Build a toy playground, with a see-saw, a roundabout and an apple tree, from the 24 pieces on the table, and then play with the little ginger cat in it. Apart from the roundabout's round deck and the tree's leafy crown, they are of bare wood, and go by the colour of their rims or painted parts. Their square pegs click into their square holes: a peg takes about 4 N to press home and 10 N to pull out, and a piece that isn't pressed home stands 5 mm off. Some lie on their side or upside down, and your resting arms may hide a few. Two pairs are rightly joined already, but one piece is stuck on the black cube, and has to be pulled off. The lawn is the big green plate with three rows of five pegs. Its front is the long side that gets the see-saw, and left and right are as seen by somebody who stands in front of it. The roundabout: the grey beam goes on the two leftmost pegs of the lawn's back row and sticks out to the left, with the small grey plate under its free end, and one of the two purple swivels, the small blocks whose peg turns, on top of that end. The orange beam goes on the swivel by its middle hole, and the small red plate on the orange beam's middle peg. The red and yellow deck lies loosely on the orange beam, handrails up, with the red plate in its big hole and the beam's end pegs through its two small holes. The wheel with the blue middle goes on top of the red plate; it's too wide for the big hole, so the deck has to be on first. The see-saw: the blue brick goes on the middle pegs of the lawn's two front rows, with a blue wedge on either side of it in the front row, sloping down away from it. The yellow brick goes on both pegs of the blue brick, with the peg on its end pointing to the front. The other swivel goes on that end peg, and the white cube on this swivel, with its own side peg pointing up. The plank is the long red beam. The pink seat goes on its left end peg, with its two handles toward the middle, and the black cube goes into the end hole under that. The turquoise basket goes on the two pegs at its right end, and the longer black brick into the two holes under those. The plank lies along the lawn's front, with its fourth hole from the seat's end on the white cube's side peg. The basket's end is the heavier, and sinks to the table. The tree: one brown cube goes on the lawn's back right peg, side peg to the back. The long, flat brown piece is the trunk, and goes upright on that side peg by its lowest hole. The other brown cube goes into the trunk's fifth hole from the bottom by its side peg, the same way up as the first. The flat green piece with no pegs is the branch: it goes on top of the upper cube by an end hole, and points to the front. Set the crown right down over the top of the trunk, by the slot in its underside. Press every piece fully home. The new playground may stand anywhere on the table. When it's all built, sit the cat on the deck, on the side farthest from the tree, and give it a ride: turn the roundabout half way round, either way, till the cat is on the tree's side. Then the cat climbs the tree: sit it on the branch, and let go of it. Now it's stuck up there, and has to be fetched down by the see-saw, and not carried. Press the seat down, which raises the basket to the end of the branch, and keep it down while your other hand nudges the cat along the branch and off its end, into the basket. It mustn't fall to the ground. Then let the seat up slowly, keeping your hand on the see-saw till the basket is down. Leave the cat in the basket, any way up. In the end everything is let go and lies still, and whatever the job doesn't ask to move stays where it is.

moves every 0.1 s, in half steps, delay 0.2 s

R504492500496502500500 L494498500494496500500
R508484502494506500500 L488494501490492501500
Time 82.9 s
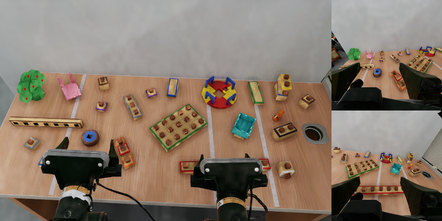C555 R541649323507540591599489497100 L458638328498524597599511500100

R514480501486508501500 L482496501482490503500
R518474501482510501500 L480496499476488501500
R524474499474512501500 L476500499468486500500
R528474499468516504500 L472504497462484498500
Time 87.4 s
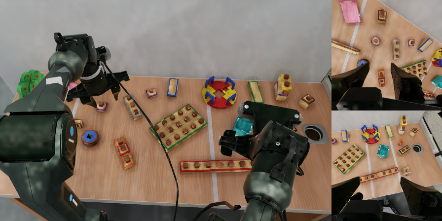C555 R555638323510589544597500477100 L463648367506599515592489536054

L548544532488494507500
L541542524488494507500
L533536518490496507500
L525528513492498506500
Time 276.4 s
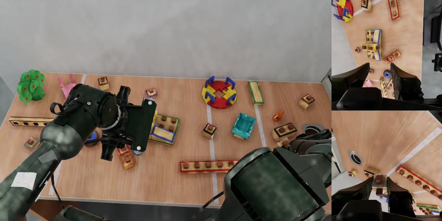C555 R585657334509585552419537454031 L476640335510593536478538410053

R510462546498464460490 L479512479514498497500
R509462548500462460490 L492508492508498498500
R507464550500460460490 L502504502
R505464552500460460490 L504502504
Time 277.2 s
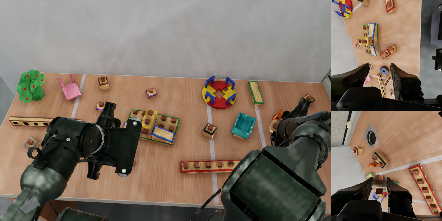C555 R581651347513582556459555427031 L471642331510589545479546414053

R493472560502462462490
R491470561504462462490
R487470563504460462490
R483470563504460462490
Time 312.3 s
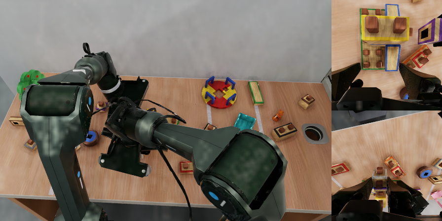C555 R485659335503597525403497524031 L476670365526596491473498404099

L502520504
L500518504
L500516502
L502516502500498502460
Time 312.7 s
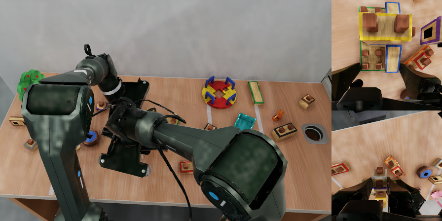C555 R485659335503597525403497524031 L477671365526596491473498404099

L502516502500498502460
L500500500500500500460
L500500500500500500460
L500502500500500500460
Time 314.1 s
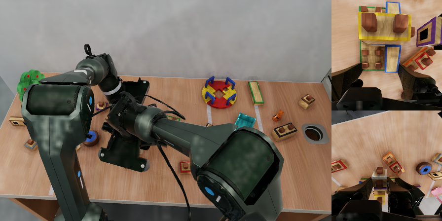C555 R485658339503597526404496526031 L477671365526596492473499404086

R506508502
R506506502
R506506502
R506506500
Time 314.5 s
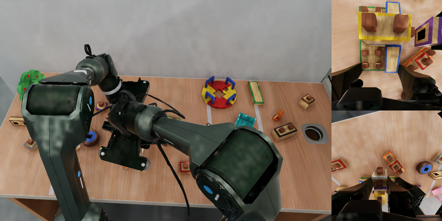C555 R485658339503597525404496526031 L477671365526596492473499404086

R504504500
hold
hold
hold
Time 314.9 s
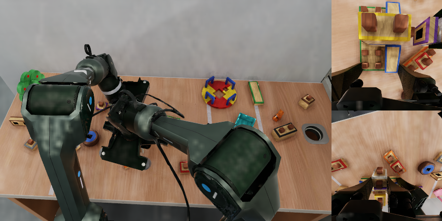C555 R486659339504597525404498527031 L477671365526596492473499404086

hold
R498500498506498500490
R496498496512496501490
R498498496514494501490
R498498496514494501490
R498498504510496501490
R501498510506498502490
R501498510
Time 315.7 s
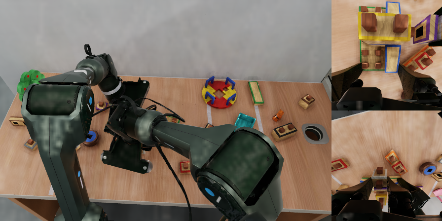C555 R487659339505595529403498525031 L477671365526596492473499404086

R500498508
R500498506
R498498504
R498498504
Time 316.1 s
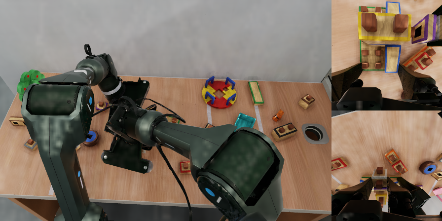C555 R487659340505595530403497525031 L477671365526596492473499404086

R498498504
R496498504
hold
hold
hold
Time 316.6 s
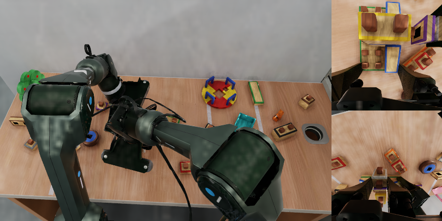C555 R487659340504595531403496525031 L477671365526596492473499404086

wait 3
R502500498496502500490
R502498500492504500490
R502496502490504499490
R498494502490506501490
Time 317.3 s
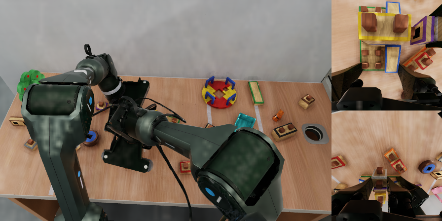C555 R487659341504595531403497524031 L477671365526596492473499404086

R498498500492506500490
R498502500494504500490
R498502502
R500502506
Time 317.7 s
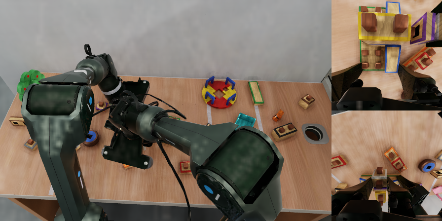C555 R487658341504596528403497525031 L477671365526596492473499404086

R500502508
R498502508
R499500512
R501500516
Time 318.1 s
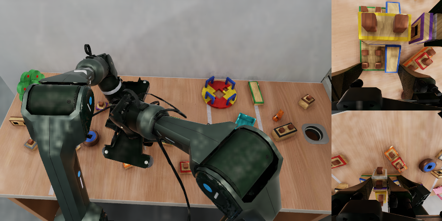C555 R487659341504596527403497525031 L477671365526596492473499404086

R501500516
R501498514
R501498512
R501498510
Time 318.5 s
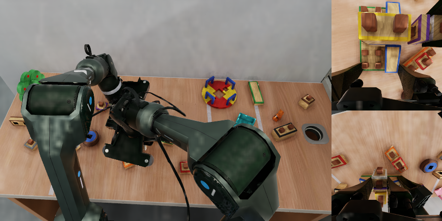C555 R487659342505596526403498525031 L477671365526596492473499404086

R500498508
R500498506
R498498506
R498498504
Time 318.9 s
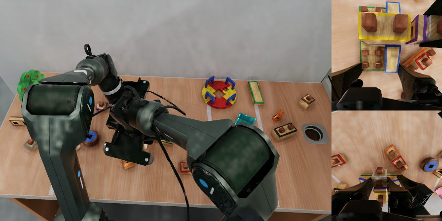C555 R488659343505596526404498526031 L477671365526596492473499404086

R498498502
hold
hold
hold
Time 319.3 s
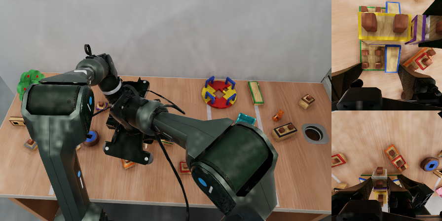C555 R488659343505597525404498527031 L477671365526596492473499404086

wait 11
R498498494
R495498486
R495496482
R493498478
R493498476
R491498472
R493498474
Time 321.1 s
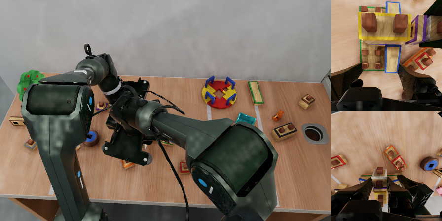C555 R487659342505597525404498528031 L477671365526596492472500404086

R497500480
R503506484
R505508486
R505508486
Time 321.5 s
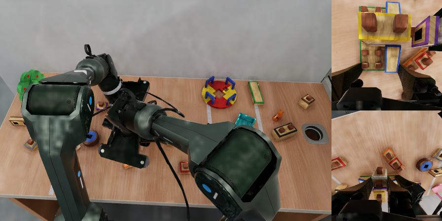C555 R485657341503596527404496528031 L477671365526596492472500404086

R505510486
R503508488
R504506492
R502502496
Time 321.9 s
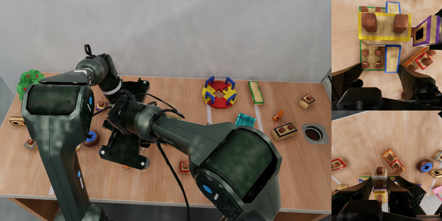C555 R486658340504596526404497527031 L477671365526596492473500404086

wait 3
R502502502
R504504506
R505504510
R503504512
R505504512
R502504508
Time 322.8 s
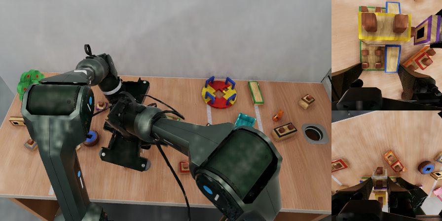C555 R486658339505596526404497527031 L477671365526596492473499404086

R500504506
R500504506
R500504506
R498504506
R498504504
R498502504
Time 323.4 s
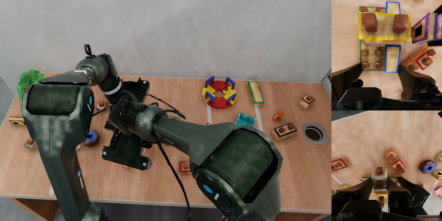C555 R487659340505596526404498527031 L477671365526596492473499404086

R496500504
R496498502
R496498502
R496498502
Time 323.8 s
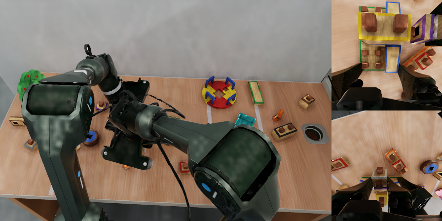C555 R487659340505596526404498527031 L477671365526596492473499404086

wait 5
R502498500
R504496502498500498490
R504496502
R504498500
R504500500
R506502502
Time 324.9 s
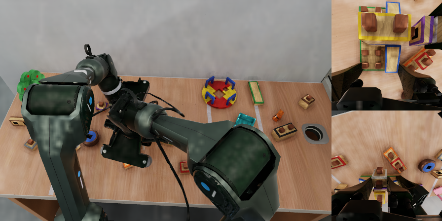C555 R486658342504596527403497526031 L477671365526596492473499404086

R506500504
R506500506
R507500512
R507500510
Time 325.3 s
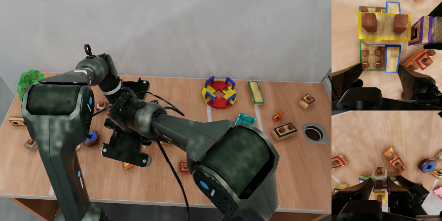C555 R486658342505597526403498526031 L477671365526596492473499404086

R506500508
R508500508
R508500508
R508500508
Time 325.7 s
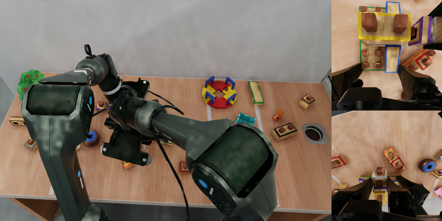C555 R487658342505597525404498526031 L477671365526596492473499404086

R506500506
R506500506
R504498504
R502498504
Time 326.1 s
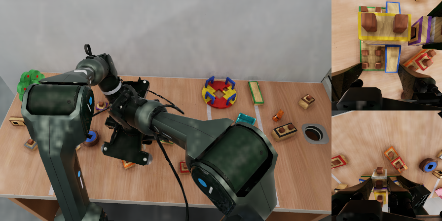C555 R487659342505597524404499527031 L477671366526596493474499403086

hold
R498498498
R498498498
R498498498
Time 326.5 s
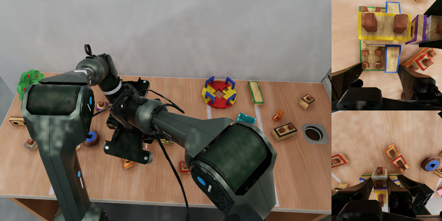C555 R488659343506597525404499527031 L477671366526596493474499403086

R498498496
R498498496
hold
hold
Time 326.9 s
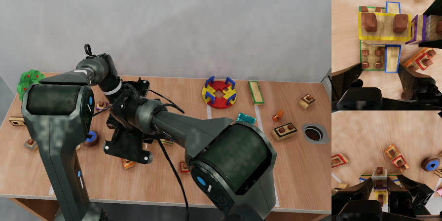C555 R488659343506597525404499527031 L477671365526596492473500404086

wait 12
R498498494
R497498488
R495498484502500500490
R495498488
R495498488
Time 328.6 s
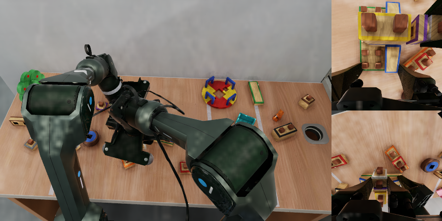C555 R487659342506597525403499526031 L477671365526596492473499404086

R499508484
R499516480
R501516482
R501514488
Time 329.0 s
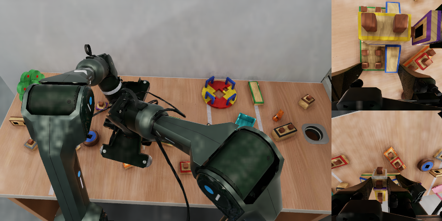C555 R487657340505596528403497526031 L477671365526596492473499404086

R504512492
R504512494
R504512494
R504514494
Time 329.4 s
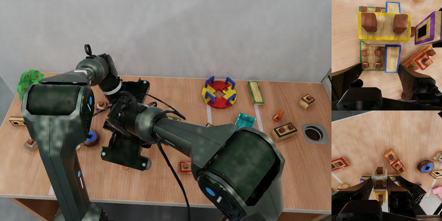C555 R487657339505596527403497526031 L477671365526596492473499404086

R504512494
R502510496
R500508498
R500506498
R500504498
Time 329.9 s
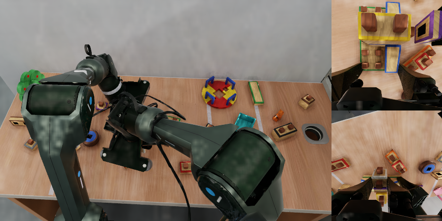C555 R487658339506596527404498526031 L477671365526596492473499404086

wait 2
R498502504
R496504508502502502490
R499502512
R499498516
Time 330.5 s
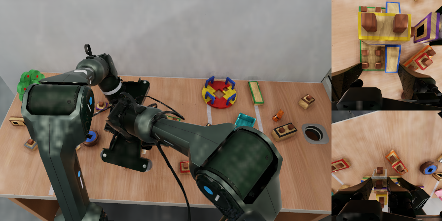C555 R487659339507596526404499527031 L477671365526596492473499404086

R499498514
R501496512
R499494510
R499494510
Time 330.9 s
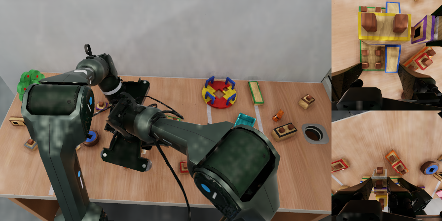C555 R487660339506596526404499528031 L477671365526596492473499404086

R499494510
R499494510
R496494508
R496494506
R496494506
R498496504
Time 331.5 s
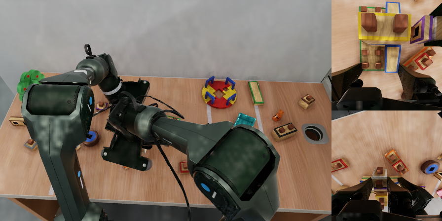C555 R487659340506596526404498528031 L477671365526596492473499404086

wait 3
R502498502
R502498504
R502498504
hold
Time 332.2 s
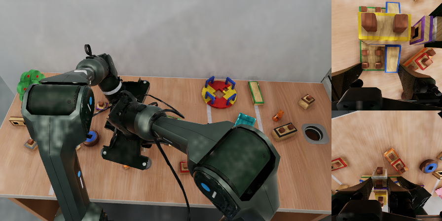C555 R487659341506596527404498527031 L477671365526596492473499404086

R502500502
R502500504
R502500506
R502500508
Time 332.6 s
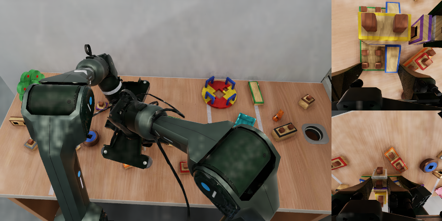C555 R487659341506596527404498527031 L477671365526596492473499404086

R503502512
R501500510
R500500506
hold
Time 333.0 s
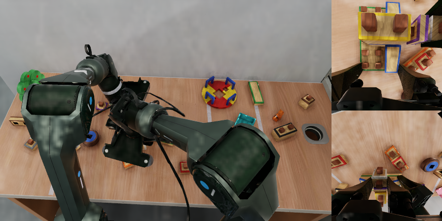C555 R488659343506596527404498527031 L477671365526596492473499404086

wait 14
R498500492
R495500488
R495498482
R497498480
R497500476
R497500474498498498490
